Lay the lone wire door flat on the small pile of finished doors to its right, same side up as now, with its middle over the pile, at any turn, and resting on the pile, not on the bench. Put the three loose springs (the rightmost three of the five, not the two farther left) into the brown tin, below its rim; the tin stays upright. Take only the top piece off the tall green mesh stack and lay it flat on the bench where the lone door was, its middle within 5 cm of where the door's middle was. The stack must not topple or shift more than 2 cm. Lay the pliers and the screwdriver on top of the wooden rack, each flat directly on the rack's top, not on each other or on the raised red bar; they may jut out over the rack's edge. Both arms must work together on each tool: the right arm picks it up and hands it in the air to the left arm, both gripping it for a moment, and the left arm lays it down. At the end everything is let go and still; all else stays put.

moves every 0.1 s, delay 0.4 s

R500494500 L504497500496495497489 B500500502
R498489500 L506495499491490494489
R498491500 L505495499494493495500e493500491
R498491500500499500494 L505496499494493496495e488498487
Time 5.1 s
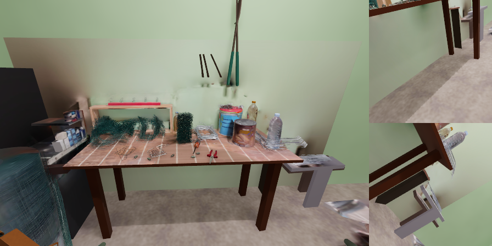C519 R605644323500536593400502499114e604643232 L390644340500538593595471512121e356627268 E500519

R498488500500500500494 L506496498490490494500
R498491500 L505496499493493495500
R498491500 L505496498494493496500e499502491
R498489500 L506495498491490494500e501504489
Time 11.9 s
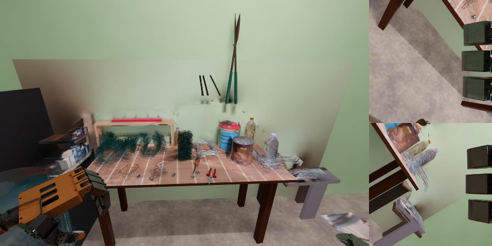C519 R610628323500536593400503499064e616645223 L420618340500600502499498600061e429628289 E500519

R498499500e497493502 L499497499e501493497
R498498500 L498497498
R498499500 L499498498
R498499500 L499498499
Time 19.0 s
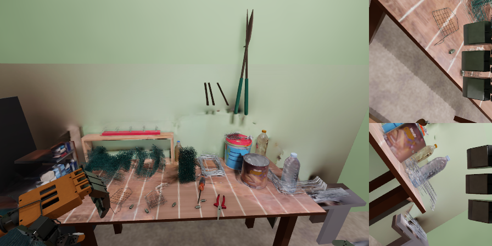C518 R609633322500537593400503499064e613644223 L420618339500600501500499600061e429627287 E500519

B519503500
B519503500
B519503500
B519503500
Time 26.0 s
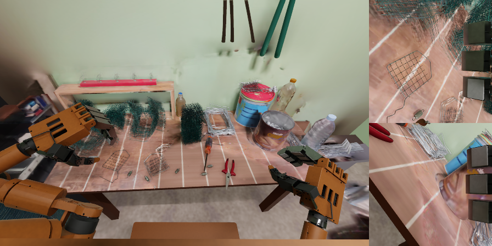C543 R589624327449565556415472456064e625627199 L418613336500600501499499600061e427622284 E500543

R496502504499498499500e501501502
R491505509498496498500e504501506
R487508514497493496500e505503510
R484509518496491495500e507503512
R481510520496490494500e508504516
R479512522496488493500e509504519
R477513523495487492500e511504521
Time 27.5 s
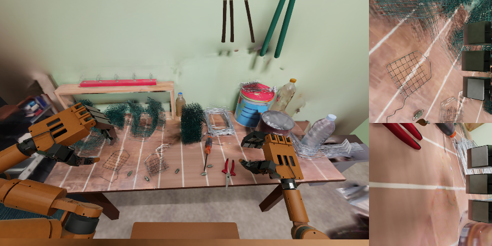C543 R566637347454586521436484425064e635630218 L418613336500600501499499600061e427622284 E500543

R488501505499482488500e514493529
R490498501499481489500e514492528
R495497499501482487500e513491526
R499495497502482487500e513490524
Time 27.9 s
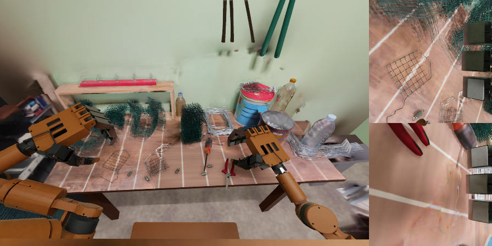C543 R558641352468594505457490410064e641629230 L418613336500600501499499600061e427622284 E500543

R499491493500482491500e512489523
R502490492502483490500e511489521
R505489491503484490500e511488519
R507488490503485492500e510488517
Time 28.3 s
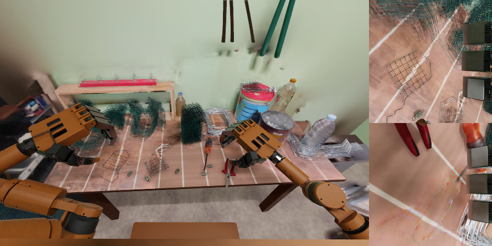C543 R554641352486599499482496402064e647626241 L418613336500600501499499600061e427622284 E500543

R508489491503487492500e509489515
R508489490502488493500e508489514
R509490492503489494500e507490512
R508491493503491495500e505492509
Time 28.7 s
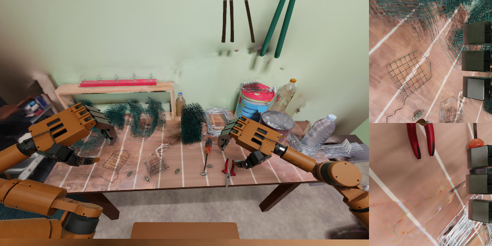C543 R555638348501600500507500400064e652621250 L418613336500600501499499600061e427622284 E500543

R506492493502493496500e504494507
R505494495502495497500e503495505
R503497498501497498500e502497503
Re500498502
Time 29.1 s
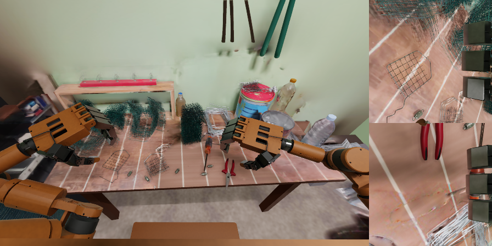C543 R559634344510599505524503403064e656617255 L418613336500600501499499600061e427622284 E500543

hold
hold
hold
hold
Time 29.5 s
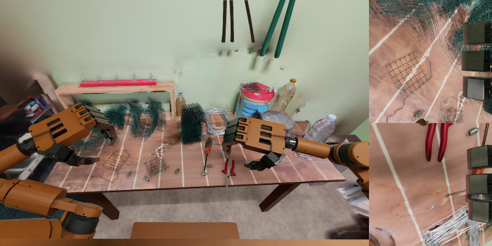C543 R561632342514599509530504405064e657615257 L418613336500600501499499600061e427622284 E500543

R498505501500498500505
R496510502500496501505
R495512502500496501500
R495512501499496500500
R495512501499496500500
R495512503500496500500
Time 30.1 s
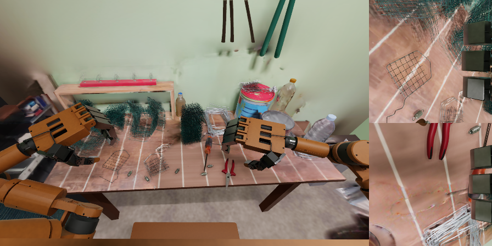C543 R561633343514599509532504405068e656616258 L418613336500600501499499600061e427622284 E500543

R496511502500497500500
R497511501
R498512500
R498512500
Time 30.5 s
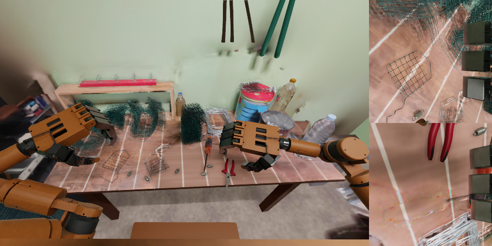C543 R559639344513599510537504407068e652618260 L418613336500600501499499600061e427622284 E500543

R498514500
R499509500
R499509500
R500512500
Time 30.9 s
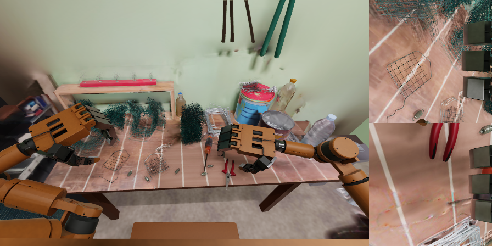C543 R558643345513599510539505408068e650620261 L418613336500600501499499600061e427622284 E500543

R505507496
R510502493
R508500495
R508500495
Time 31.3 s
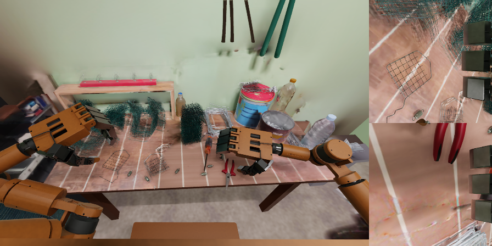C543 R558648345513599510539505408068e649621260 L418613336500600501499499600061e427622284 E500543

R511500494
R508500495
R508500495
R510499494
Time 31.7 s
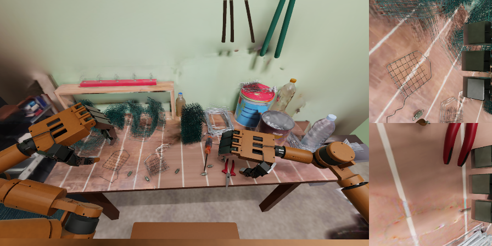C543 R561650344513599510539505408068e650621258 L418613336500600501499499600061e427622284 E500543

R508500495
R502494499
R499488500
R498486501
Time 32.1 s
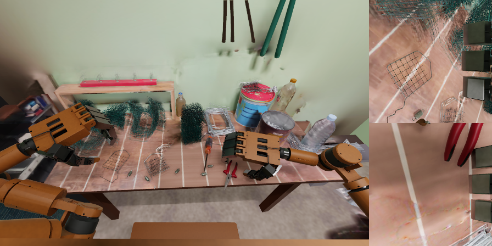C543 R564650341513599510539505408068e652620255 L418613336500600501499499600061e427622284 E500543

R498488502
R497492500500499500495
R496496498500499501495
R496498498
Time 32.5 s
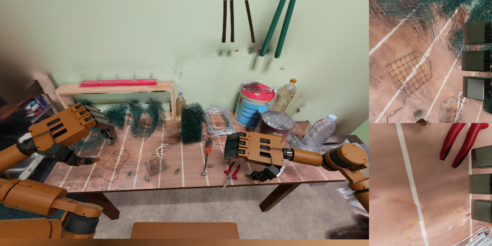C543 R565647339513599509540503408068e654619254 L418613336500600501499499600061e427622284 E500543

R496498498499499500500
R496498498
R496497499
R497498499
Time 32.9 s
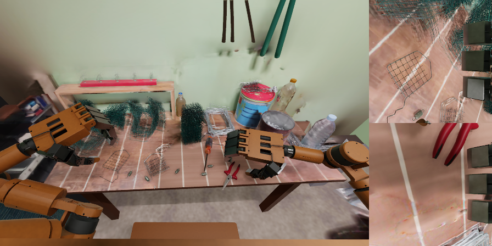C543 R564645340512599510540504409063e654618256 L418613336500600501499499600061e427622284 E500543

R498498499
R497499498499499500500
R497499499
R498498499
